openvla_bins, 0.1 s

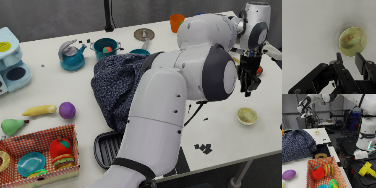R 409 -9 1137, 8 83 55, 21 53 -82, 30. Camera 965, 0 -66 -75

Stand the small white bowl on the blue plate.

128 128 128 128 129 128 87
